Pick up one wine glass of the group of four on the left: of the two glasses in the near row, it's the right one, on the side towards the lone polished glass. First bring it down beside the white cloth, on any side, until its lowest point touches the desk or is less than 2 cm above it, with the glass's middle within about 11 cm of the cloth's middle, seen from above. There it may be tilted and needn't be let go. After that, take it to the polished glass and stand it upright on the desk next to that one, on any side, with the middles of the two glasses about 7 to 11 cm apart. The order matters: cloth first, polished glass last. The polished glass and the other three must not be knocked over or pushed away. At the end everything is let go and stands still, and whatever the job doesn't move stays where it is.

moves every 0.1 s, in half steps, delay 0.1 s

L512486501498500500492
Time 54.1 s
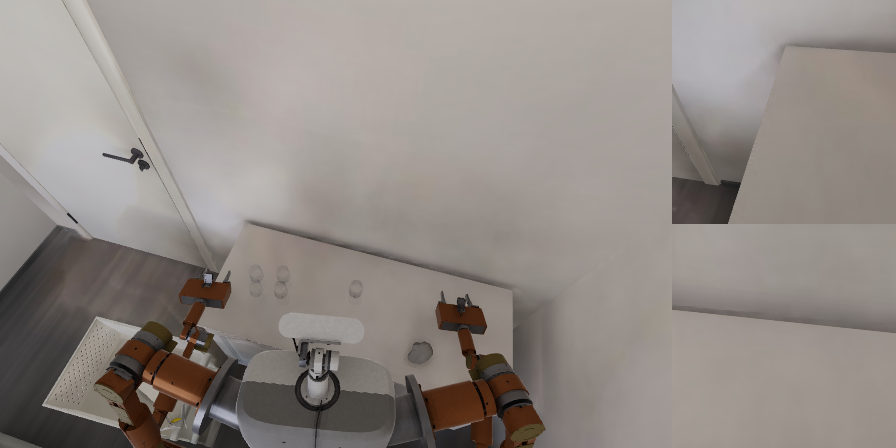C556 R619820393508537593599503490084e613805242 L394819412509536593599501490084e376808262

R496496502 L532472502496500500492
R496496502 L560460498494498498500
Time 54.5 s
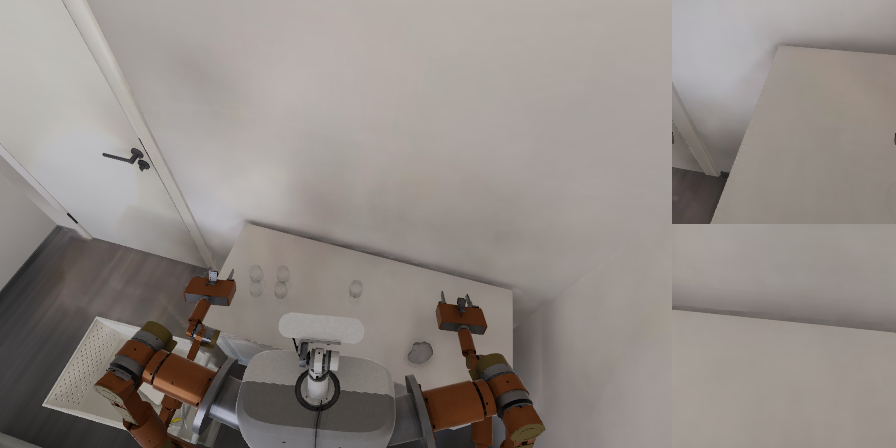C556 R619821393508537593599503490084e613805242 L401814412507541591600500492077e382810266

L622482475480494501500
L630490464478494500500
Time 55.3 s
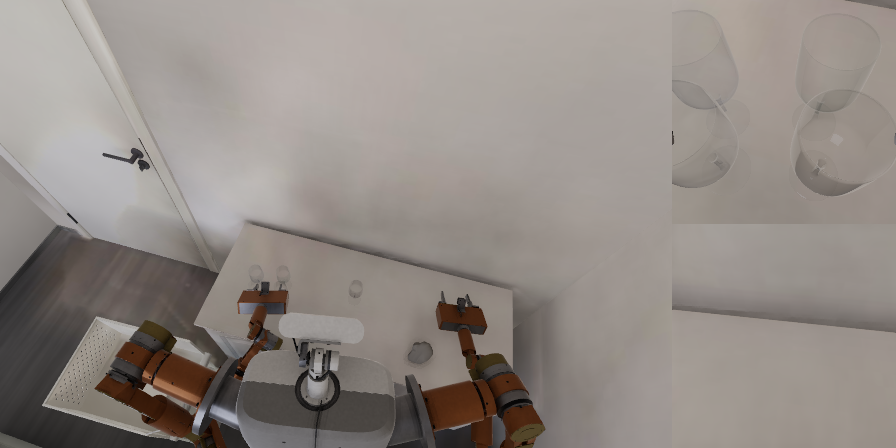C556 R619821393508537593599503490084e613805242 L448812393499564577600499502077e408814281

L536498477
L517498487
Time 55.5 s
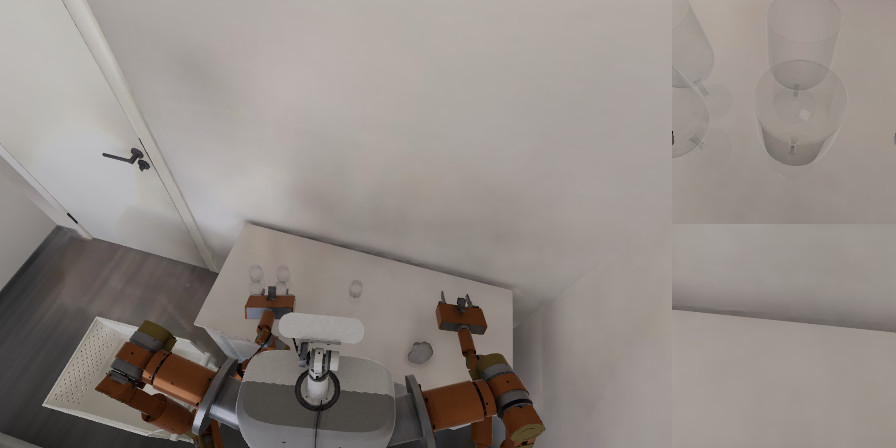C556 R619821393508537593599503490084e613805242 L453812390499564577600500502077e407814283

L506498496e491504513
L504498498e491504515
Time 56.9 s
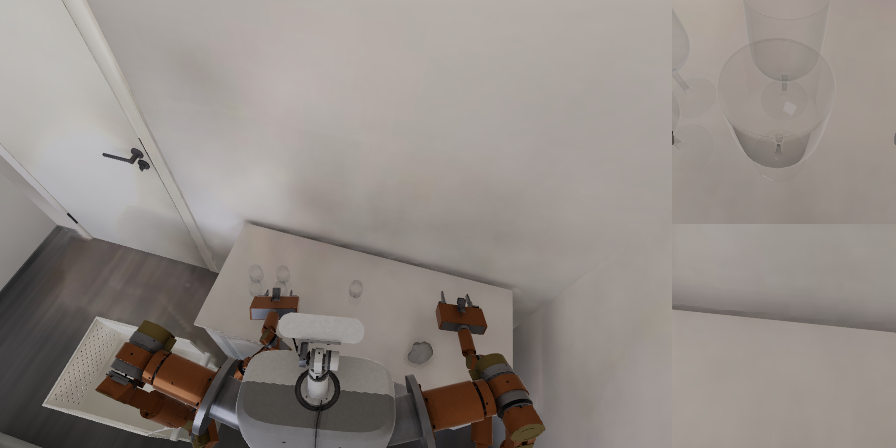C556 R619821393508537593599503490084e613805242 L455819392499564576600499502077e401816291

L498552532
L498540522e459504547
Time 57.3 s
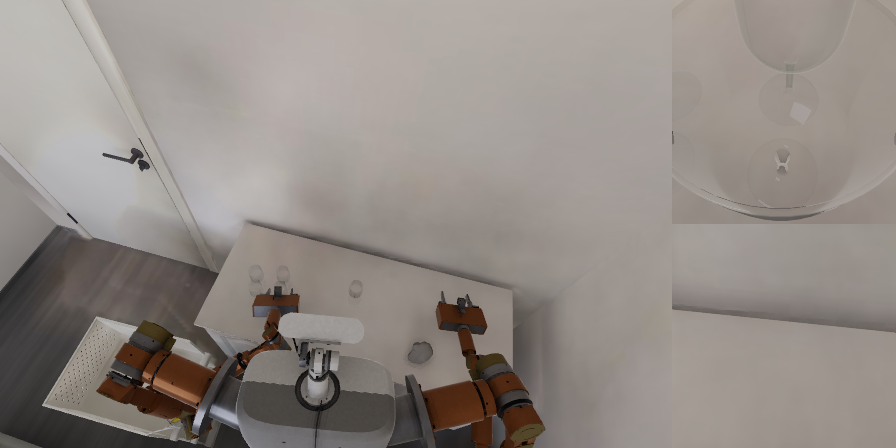C556 R619821393508537593599503490084e613805242 L455829398499565576600500502077e393818299

hold
hold
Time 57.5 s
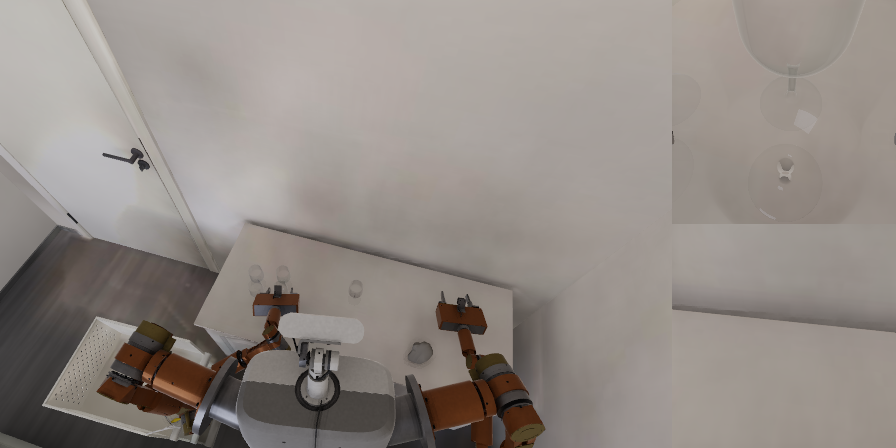C556 R619821393508537593599503490084e613805242 L454830399498564576600500502077e391818301

hold
L500500500500498498472
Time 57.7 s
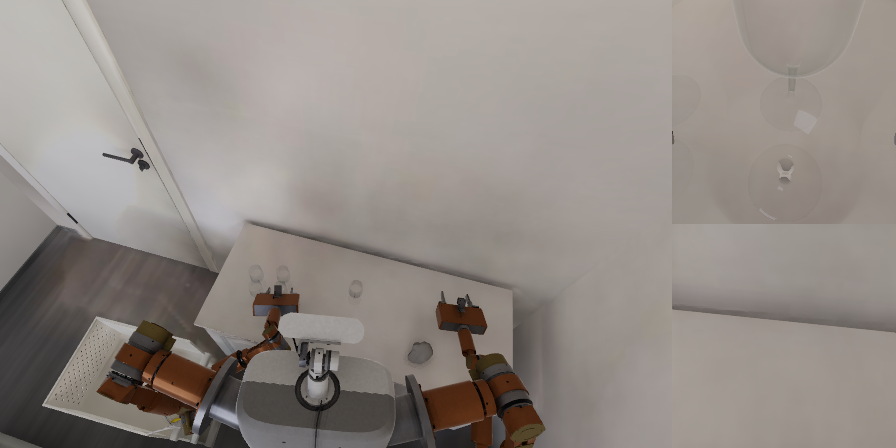C556 R619821393508537593599503490084e613805242 L454830399498564576600500502077e391818301

L500500500500498500472
L500500500500500500492
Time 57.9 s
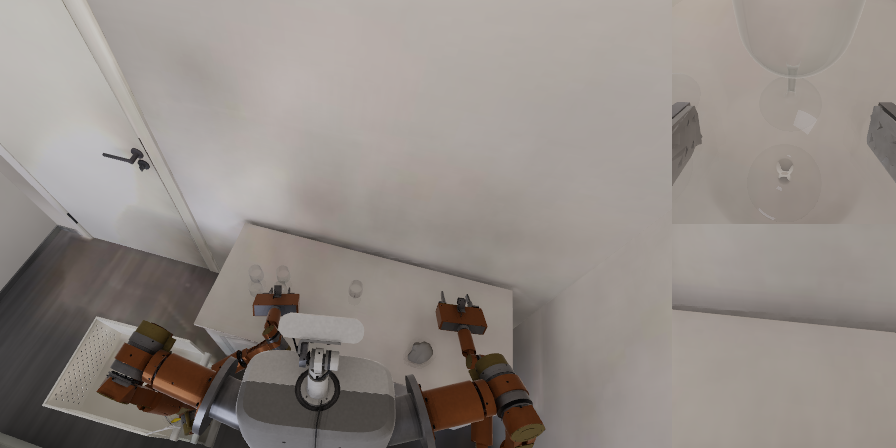C556 R619821393508537593599503490084e613805242 L454830399498564576600500502056e391818301

L500500500500500500495
L500500500500500500495
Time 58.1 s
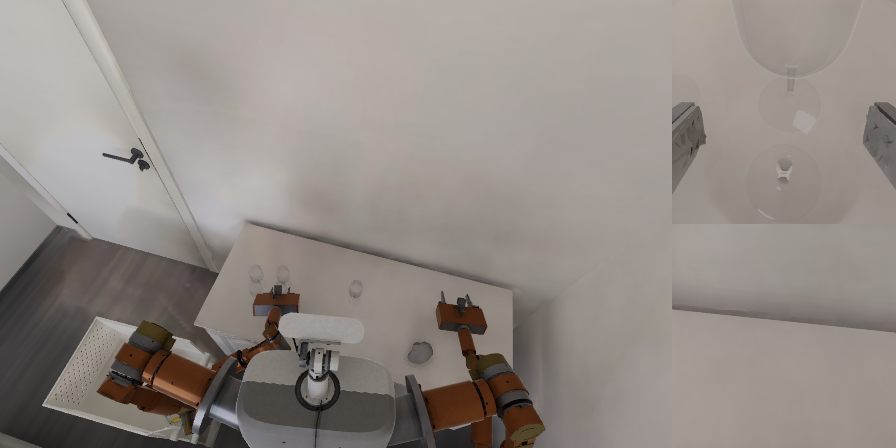C556 R619821393508537593599503490084e613805242 L455830399498564576600500502055e391818301

L500500500500500500495
L500486498500500500505
L502472498
L508460493e506500532
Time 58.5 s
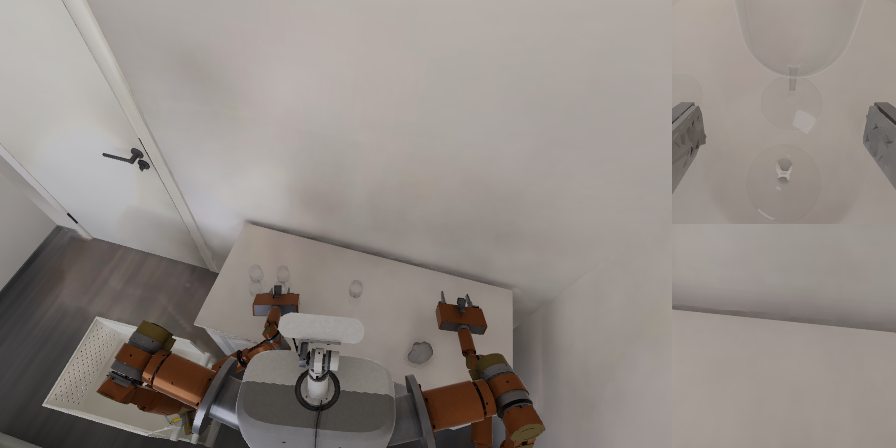C556 R619821393508537593599503490084e613805242 L454828398498565576600500502055e392818302

L513452487e511500541
L511460489
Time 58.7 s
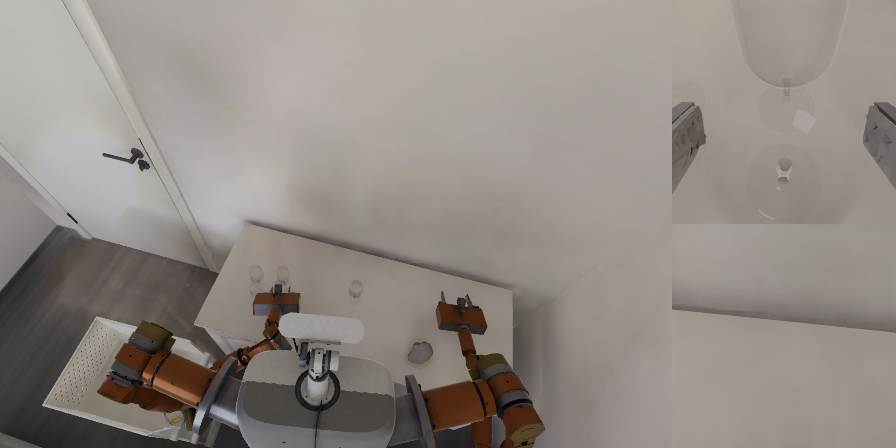C556 R619821393508537593599503490084e613805242 L456823397498565576600500502055e393818305

L511474489
L506488494
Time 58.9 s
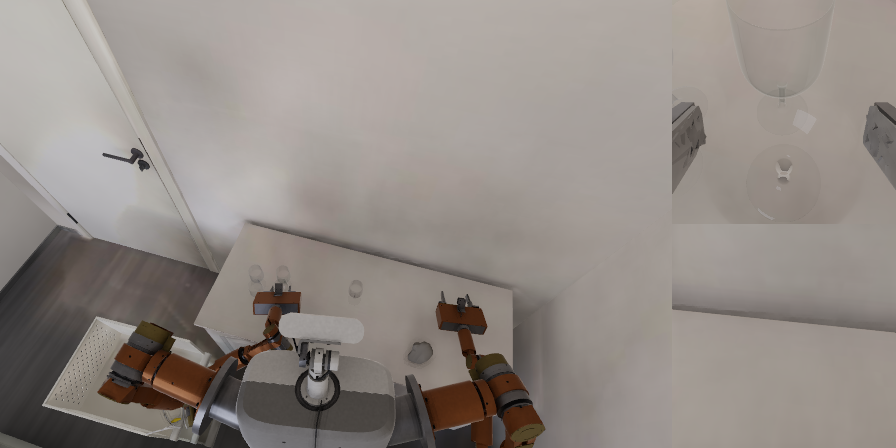C556 R619821393508537593599503490084e613805242 L457820396498565576600500502055e395818307

Le493500517
Le491500517
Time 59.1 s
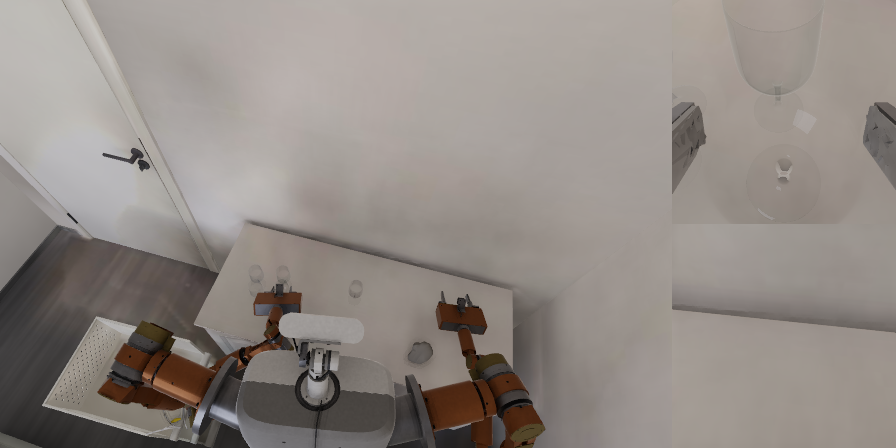C556 R619821393508537593599503490084e613805242 L457819395499565576600500502055e395818307

hold
hold
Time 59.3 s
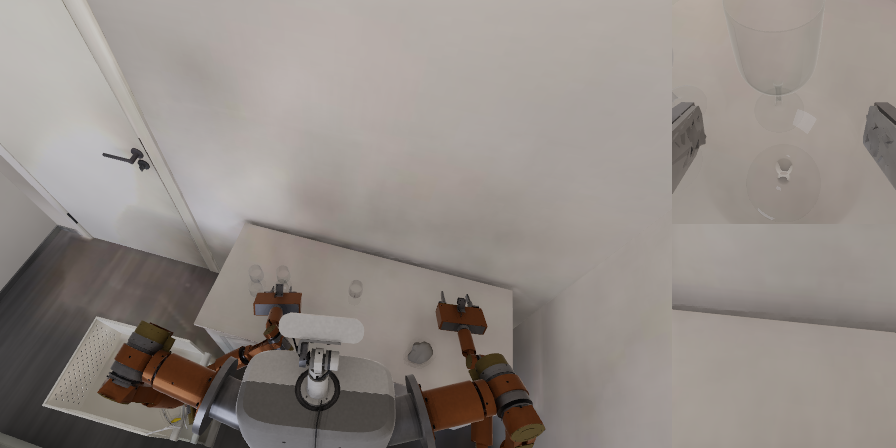C556 R619821393508537593599503490084e613805242 L457819395498565576600500502055e395818309

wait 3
L516500495500502500500
L531500488500506500500
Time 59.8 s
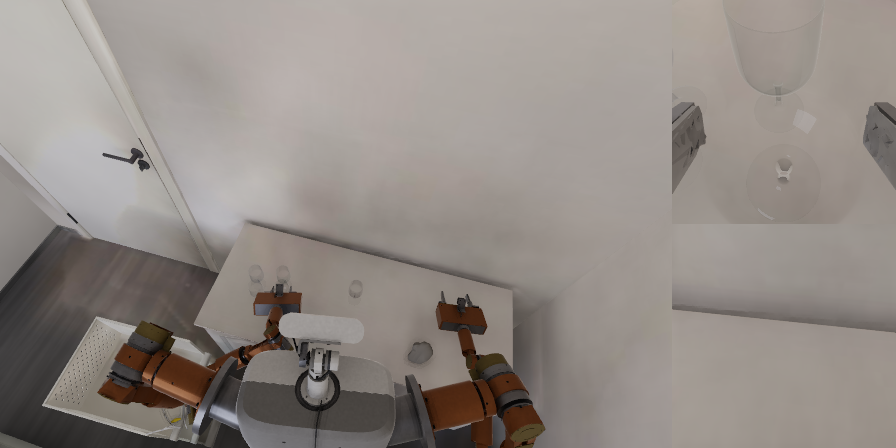C556 R619821393508537593599503490084e613805242 L458819395499565576600500502055e395818309

L551498480500512500500
L564498473500516500500e510498527
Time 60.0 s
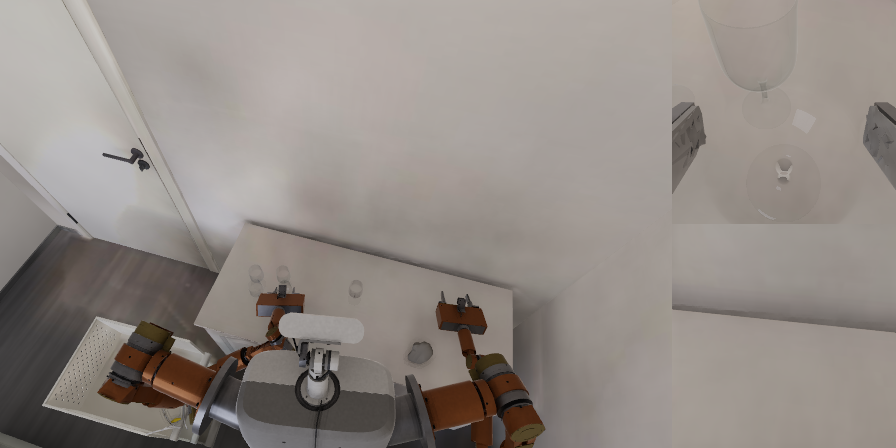C556 R619821393508537593599503490084e613805242 L462818394501565576600500499055e396818309

L586498463500526500500e509496533
L601498460502534500500
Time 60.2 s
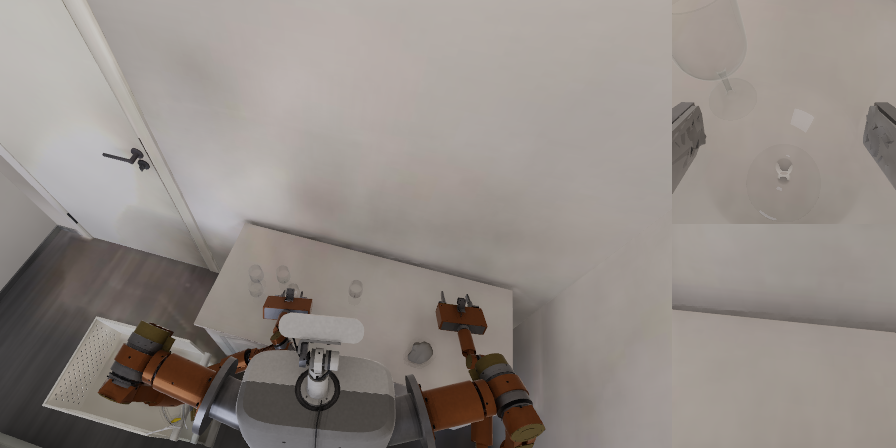C556 R619821393508537593599503490084e613805242 L470818390507565576600499491055e398817312

L605500456500538500500
L605498454500542500500
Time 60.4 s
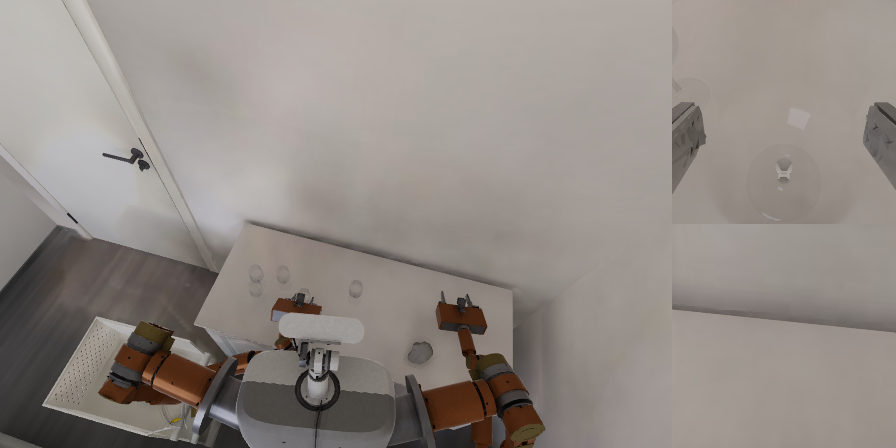C556 R619821393508537593599503490084e613805242 L481818385518565574597500477055e400817314

L601498456500542500500e509494543
L597500459500542500500e510492553
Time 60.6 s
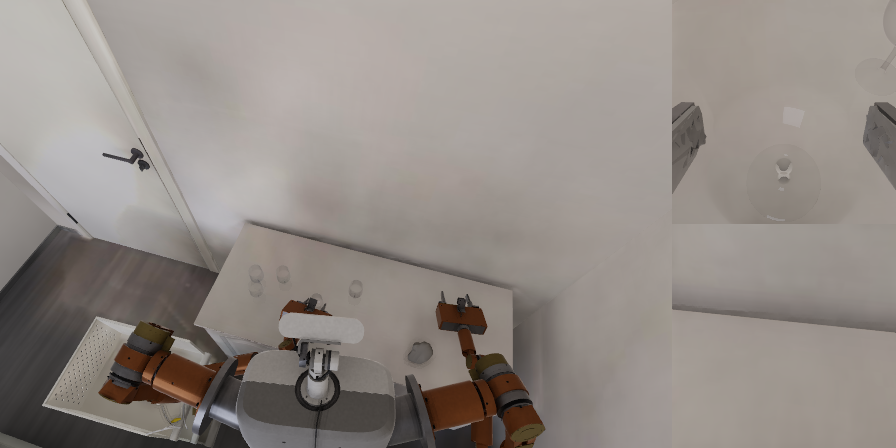C556 R619821393508537593599503490084e613805242 L493818380530565570592499462055e401817316

L595496461502544500500
L595498461500542500500
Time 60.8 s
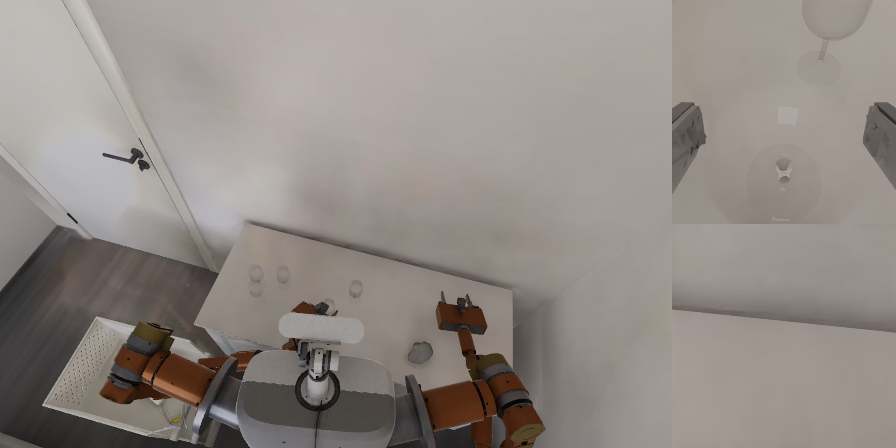C556 R619821393508537593599503490084e613805242 L504818376541564565585499447055e403816322

L595498461500542500500
L595498459500542500500
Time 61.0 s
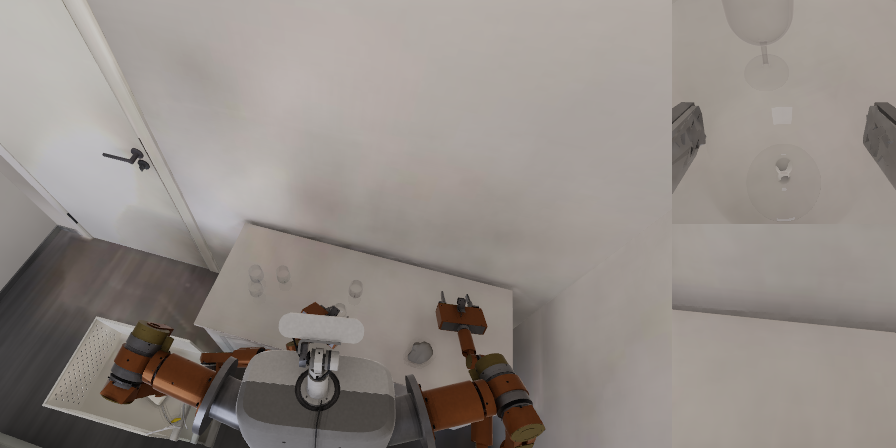C556 R619821393508537593599503490084e613805242 L514818371551565557575499434055e405815326

L599498456500542500500e533476568
L605498456502542500500e540470575
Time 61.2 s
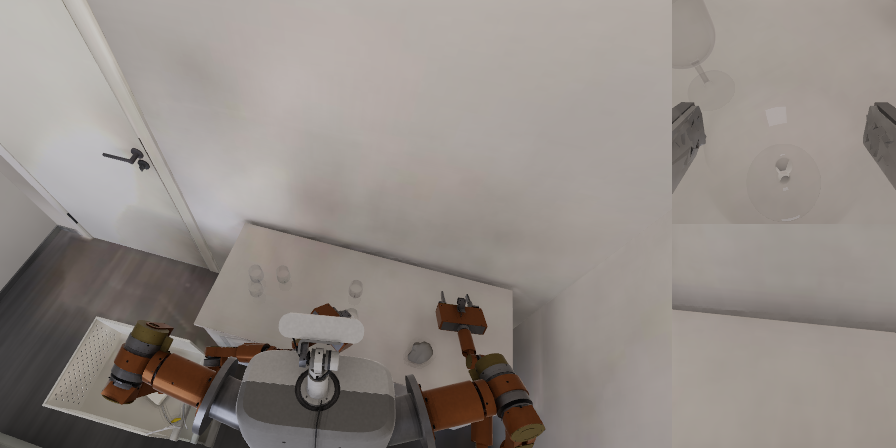C556 R619821393508537593599503490084e613805242 L525818366560565548563499423055e408813332

L607500458502540500500
L607506454500538500500
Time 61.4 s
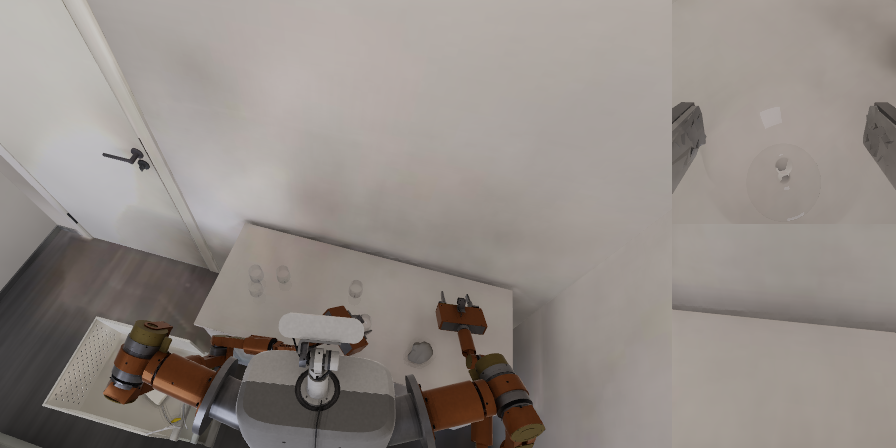C556 R619821393508537593599503490084e613805242 L537818361566565538550499413055e413809339

L601512456500532498500
L595520459500526498500e557464540
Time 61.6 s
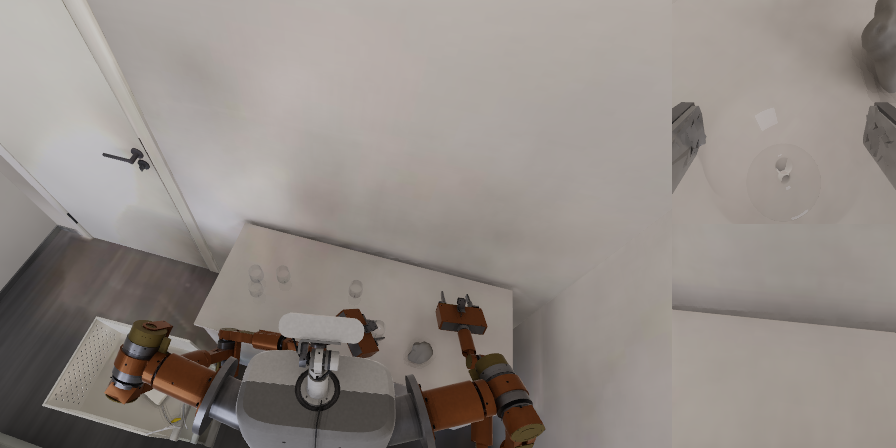C556 R619821393508537593599503490084e613805242 L548819356571564528538499407055e419806344

L576528466500514500500e552468528
L559528480
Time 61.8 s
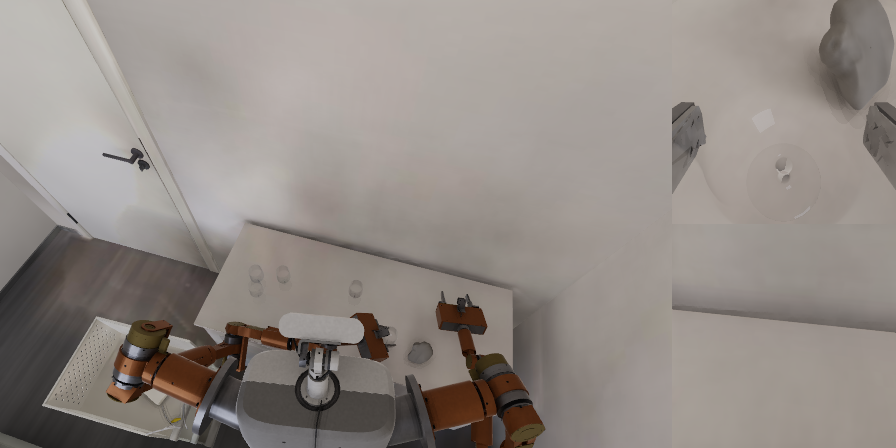C556 R619821393508537593599503490084e613805242 L558822352574564522530499405055e425803347

L537526485
L521520488
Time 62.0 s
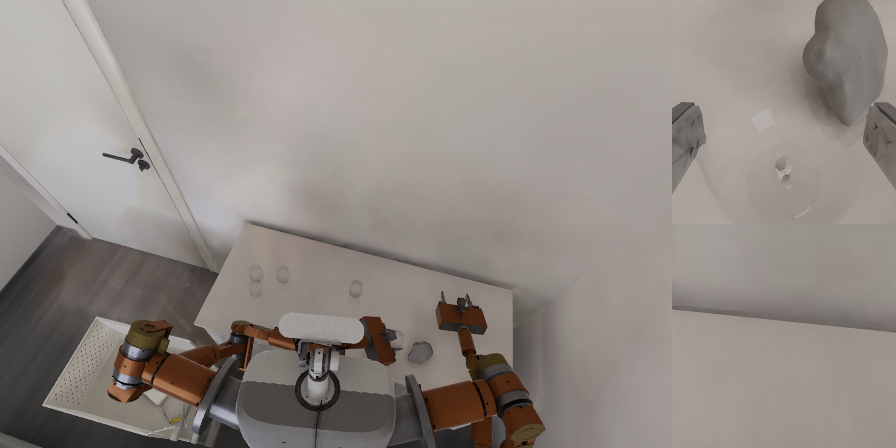C556 R619821393508537593599503490084e613805242 L563826350574564522529499404055e429801346

L510512495e509488517
Le504488522
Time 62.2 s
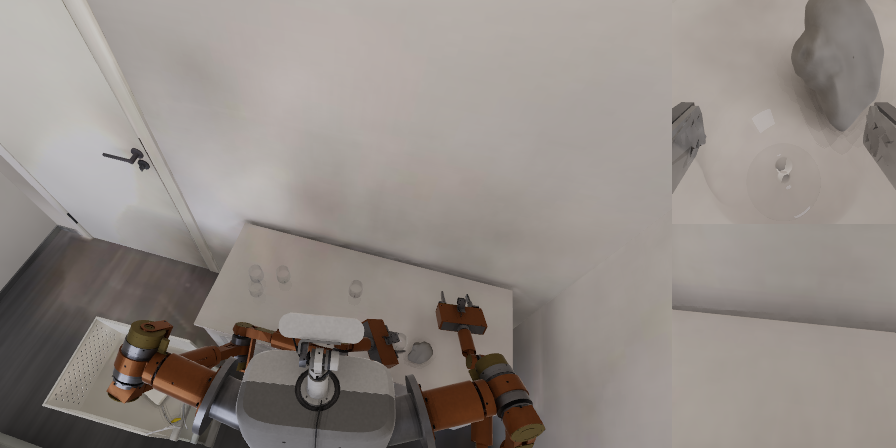C556 R619821393508537593599503490084e613805242 L565827348574564521529499404055e430801346

hold
hold
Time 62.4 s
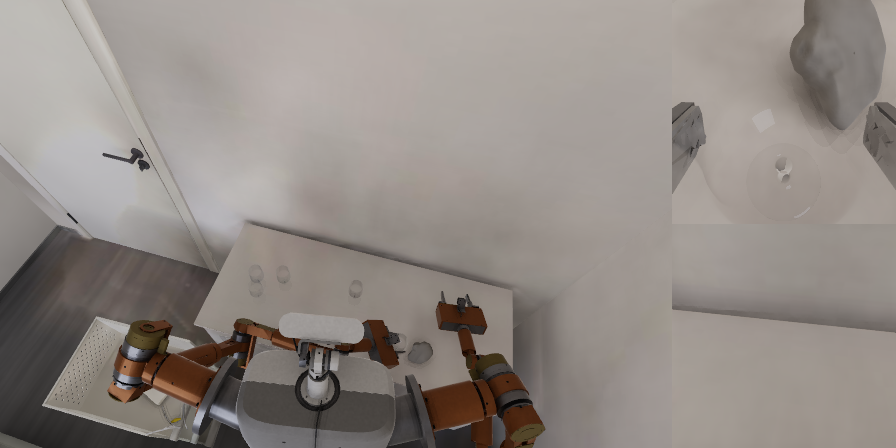C556 R619821393508537593599503490084e613805242 L565828348573564522529499404055e431800348

hold
hold
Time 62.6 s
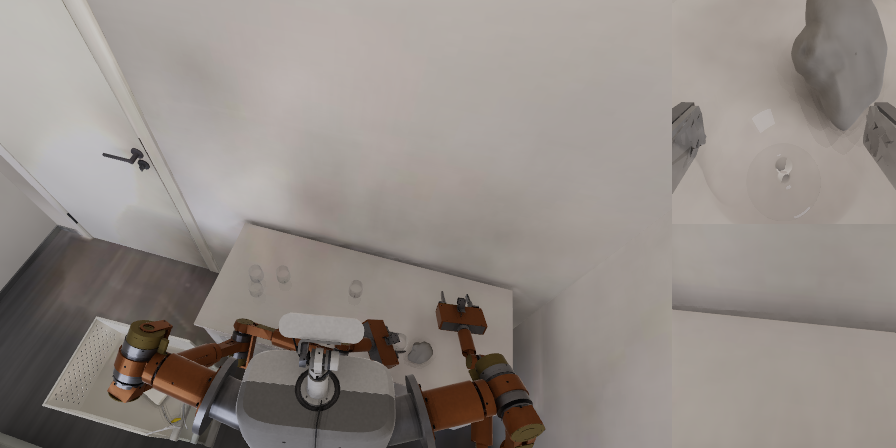C556 R619821393508537593599503490084e613805242 L565828349573564522529499404055e431800348

hold
L487490509
L473482516500496500500
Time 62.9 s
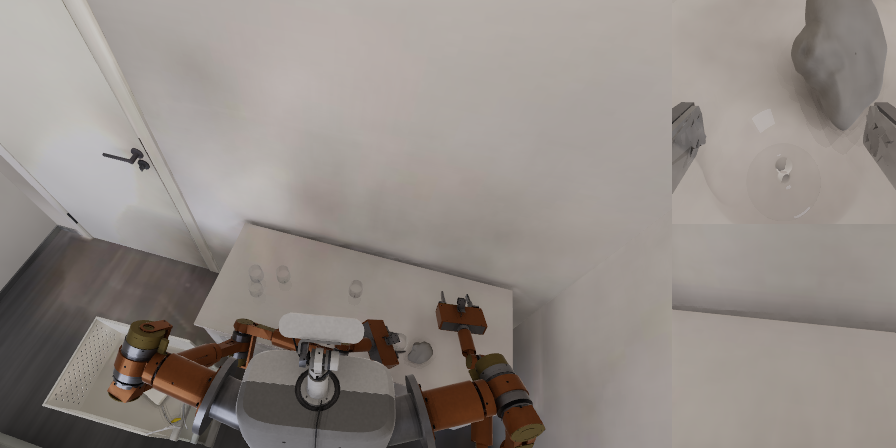C556 R619821393508537593599503490084e613805242 L565828349574564521529499404055e430800348

L456476531502492500500
L441468543500488500500e461492541
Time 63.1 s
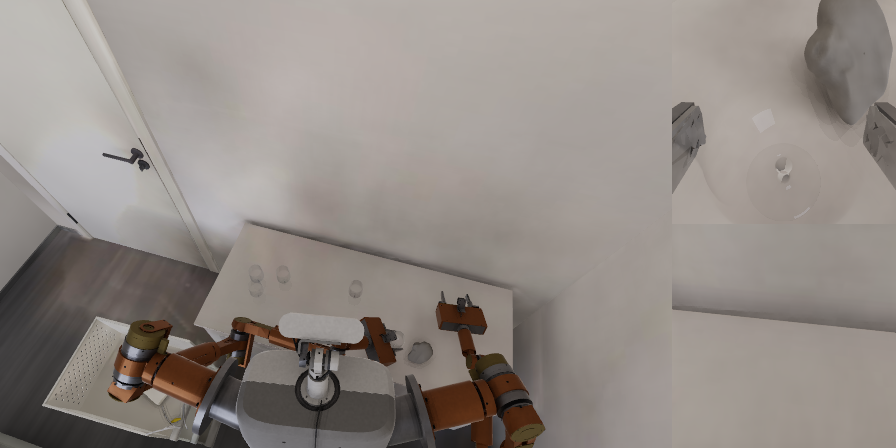C556 R619821393508537593599503490084e613805242 L561825351573564523530500405055e428800350

L428474550500484500500e451494542
L420480556502484502500
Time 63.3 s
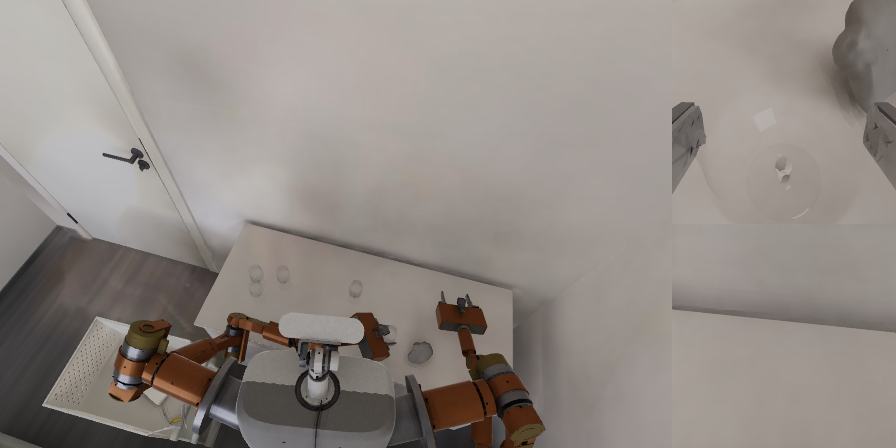C556 R619821393508537593599503490084e613805242 L555821356572564527536499407055e423800353

L416492556500482502500
L416500556500480500500
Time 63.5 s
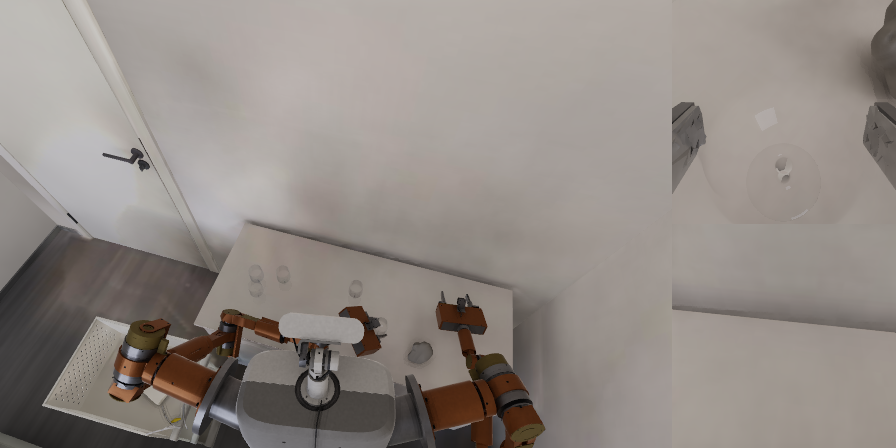C556 R619821393508537593599503490084e613805242 L546820362570564532541500409055e417801356

L416504556500482500500
L416502556500482500500
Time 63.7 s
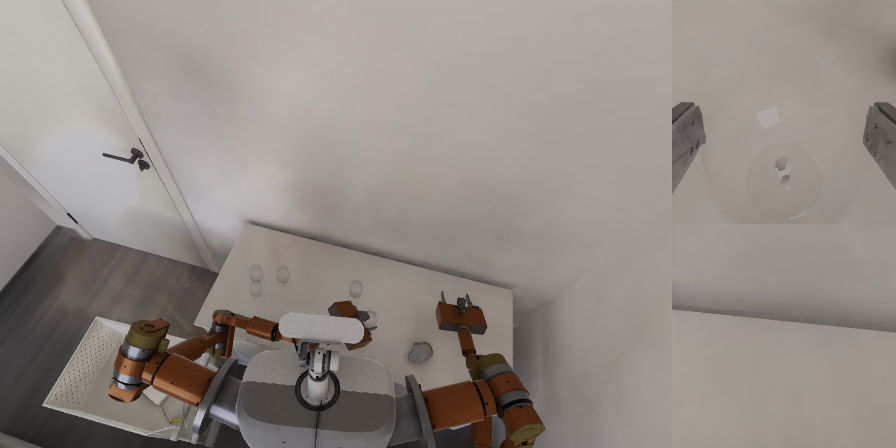C556 R619821393508537593599503490084e613805242 L537819368568564536548500412055e410802356

L416504556500486500500
L416506554500490500500
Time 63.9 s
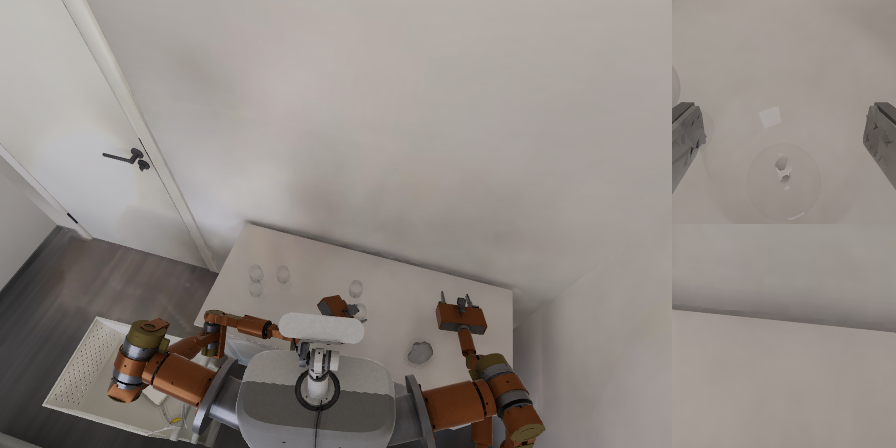C556 R619821393508537593599503490084e613805242 L528820374565564541553500415055e402803356

L435528541500494500500e433512485
L458550527e446514474
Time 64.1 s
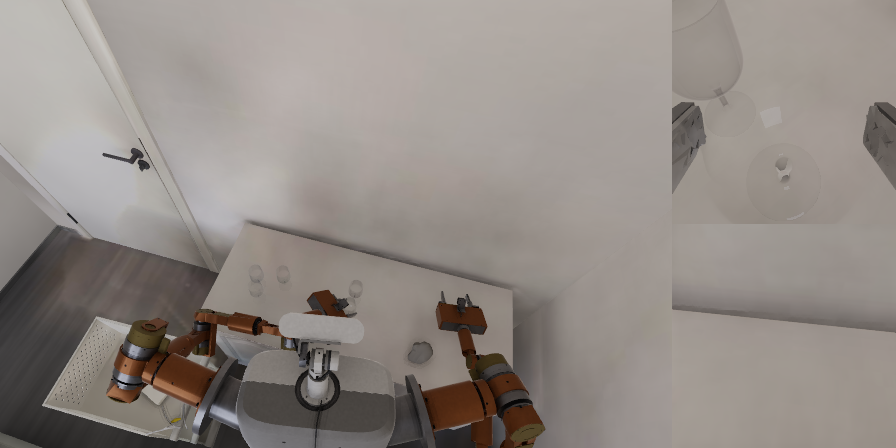C556 R619821393508537593599503490084e613805242 L519820380564564543556500417055e394804356

L479546512
L492534503
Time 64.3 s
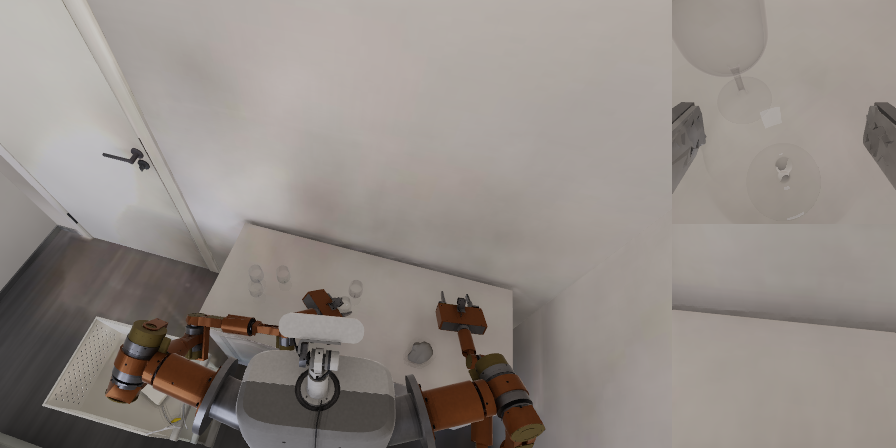C556 R619821393508537593599503490084e613805242 L516826381564564543556499417055e389805354

L500522500
L500518500
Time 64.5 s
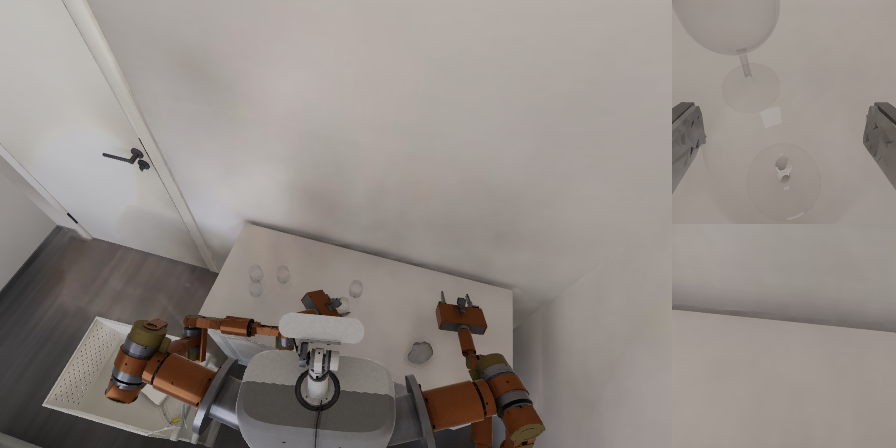C556 R619821393508537593599503490084e613805242 L515829382564564543556500417055e387806353

L498510502
hold
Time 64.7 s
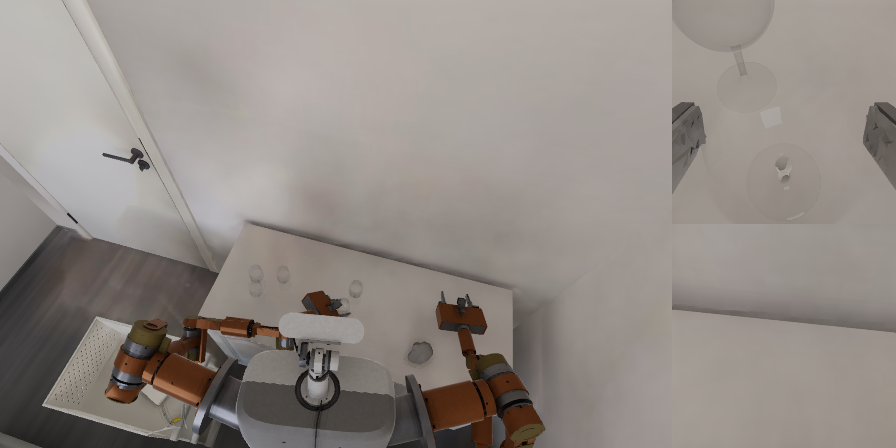C556 R619821393508537593599503490084e613805242 L516829382564563543556499417055e387806352

hold
hold
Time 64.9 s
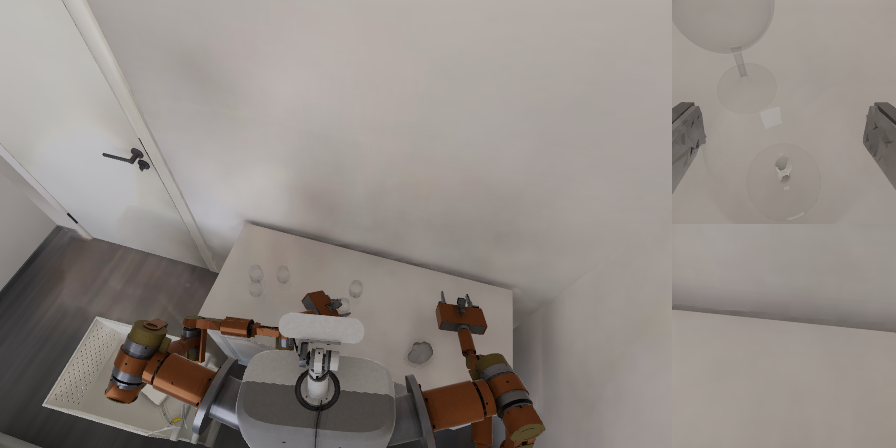C556 R619821393508537593599503490084e613805242 L516829382565563543556499417055e387806352

L500500500500500502530
L500500500500500502530
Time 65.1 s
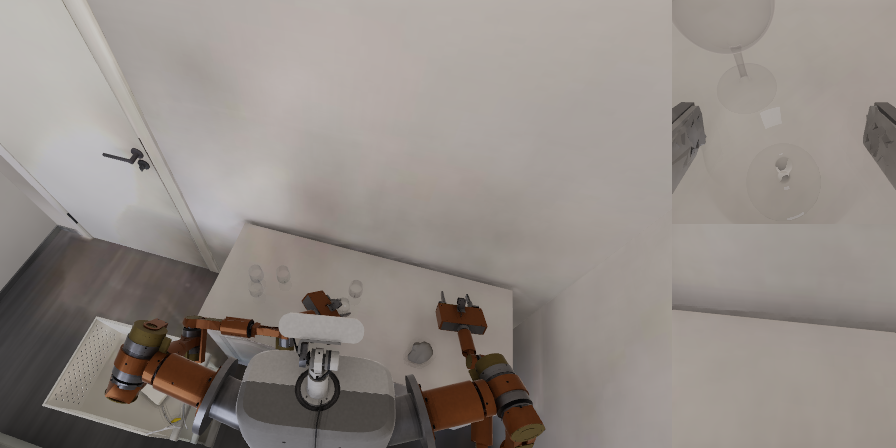C556 R619821393508537593599503490084e613805242 L516830382564563543556499417064e387806352

L500502500500500500512
hold
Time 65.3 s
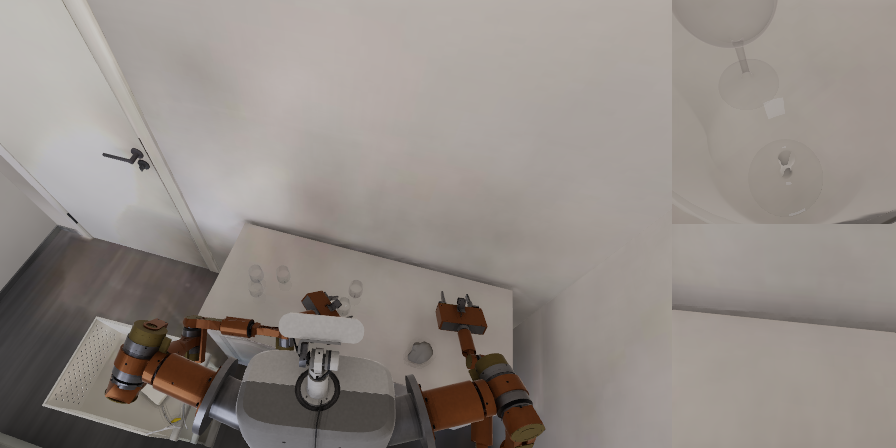C556 R619821393508537593599503490084e613805242 L515830382564564543556500417084e387806352

hold
hold
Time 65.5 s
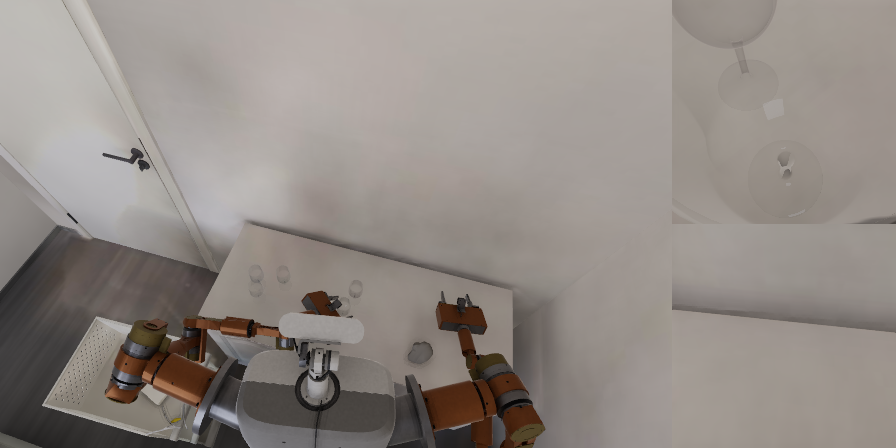C556 R619821393508537593599503490084e613805242 L515830382564564543556500417084e387806352

L492486495
L483472487
L472452480
